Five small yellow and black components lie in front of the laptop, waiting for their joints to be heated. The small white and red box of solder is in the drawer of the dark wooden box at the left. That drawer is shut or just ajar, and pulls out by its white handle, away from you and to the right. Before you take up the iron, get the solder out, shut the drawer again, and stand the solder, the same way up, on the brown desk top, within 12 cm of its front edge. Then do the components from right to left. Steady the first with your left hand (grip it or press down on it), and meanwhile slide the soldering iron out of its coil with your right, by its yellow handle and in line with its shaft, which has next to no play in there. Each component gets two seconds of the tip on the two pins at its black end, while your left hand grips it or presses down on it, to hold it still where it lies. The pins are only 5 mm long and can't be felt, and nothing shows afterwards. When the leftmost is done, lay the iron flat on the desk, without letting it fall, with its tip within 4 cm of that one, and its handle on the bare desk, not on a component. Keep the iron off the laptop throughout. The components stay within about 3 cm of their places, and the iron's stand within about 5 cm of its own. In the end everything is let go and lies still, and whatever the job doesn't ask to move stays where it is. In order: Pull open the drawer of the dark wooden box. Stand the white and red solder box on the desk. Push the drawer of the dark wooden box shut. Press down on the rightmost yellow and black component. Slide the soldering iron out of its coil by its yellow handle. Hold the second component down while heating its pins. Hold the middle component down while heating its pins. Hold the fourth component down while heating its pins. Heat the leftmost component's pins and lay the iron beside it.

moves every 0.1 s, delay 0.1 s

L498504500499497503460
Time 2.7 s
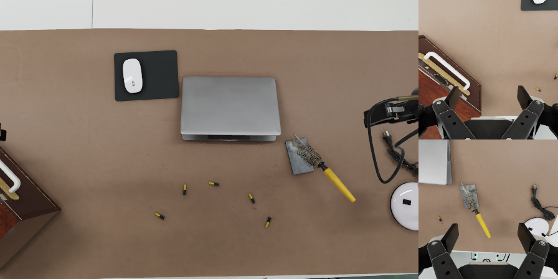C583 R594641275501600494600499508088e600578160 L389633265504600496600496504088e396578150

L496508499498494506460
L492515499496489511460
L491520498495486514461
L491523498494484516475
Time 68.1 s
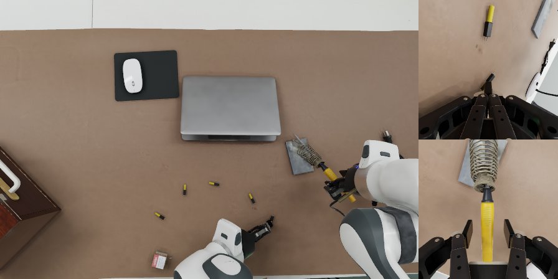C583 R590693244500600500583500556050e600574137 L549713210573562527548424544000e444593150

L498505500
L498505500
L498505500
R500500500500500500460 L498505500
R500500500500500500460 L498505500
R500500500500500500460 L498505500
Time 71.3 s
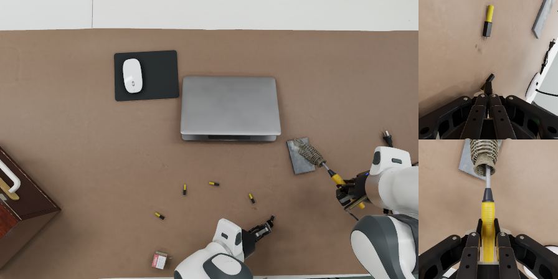C583 R595690239500600499584501555019e602575131 L549713210573562527548424544000e444593150

R508493481 L498505500
R509493481 L498505500
R508493482 L498505500
R507494484 L498505500
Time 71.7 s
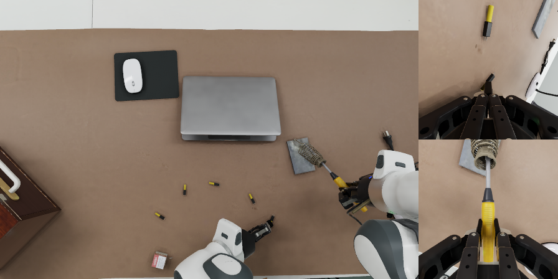C583 R596689237500600499584501555019e602575129 L549713210573562527548424544000e444593150

R506495486 L498505500
R505495488 L497505500
R504496489 L498505500
R503496490 L498505500
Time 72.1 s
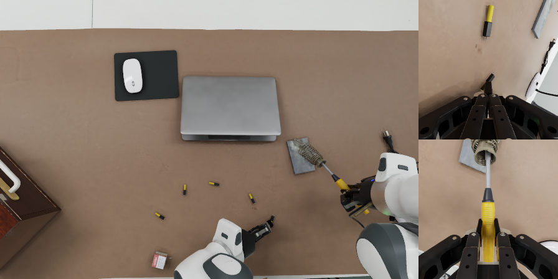C583 R597689236500600499584501555019e602575126 L549713210573562527548424544000e444593150

R502496492 L498505500
R500497495 L498505500
R499499498 L497505500
R498500501 L497505500
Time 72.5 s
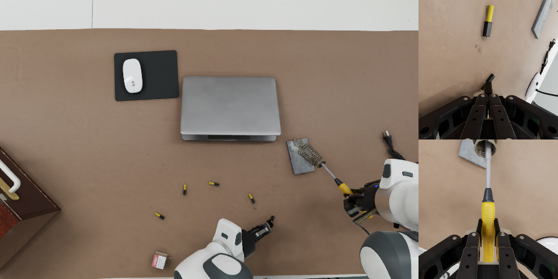C583 R598688233500600500583500555018e602576123 L549713210573562527548424544000e444593150

R498500503 L498505500
R499500504 L498505500
R499500504 L497505500
R499500504 L497505500
R499500504 L498505500
R499500504 L498505500
R499500504 L497505500
R499500504 L497505500
R499501504 L497505500
R499501503 L497505500
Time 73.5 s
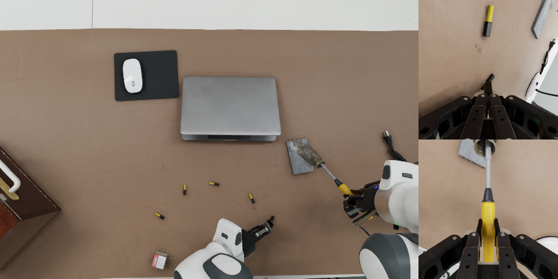C583 R598688233500600500583499556018e602576122 L549713210573562527548424544000e444593150

R499501502 L497505500
L497505500
L498505500
L498505500
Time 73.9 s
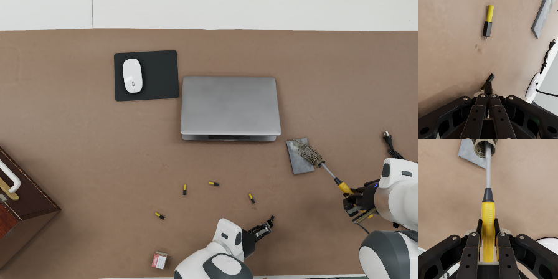C583 R598688233500600500583500556018e602576123 L549713210573562527548424544000e444593150

L497505500
L498505500
R502499495 L497505500
R504497491 L497505500
R510494483 L497505500
R515491475 L498505500
R520488467 L498505500
R522486462 L497505500
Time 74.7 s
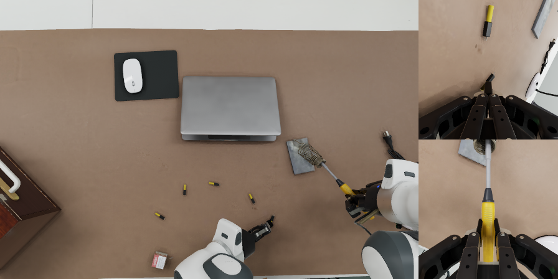C583 R599687232500600499583501556018e602576121 L549713210573562527548424544000e444593150

R523486459 L497505500
R522486458 L497505500
R522487458 L497505500
R523488459 L497505500
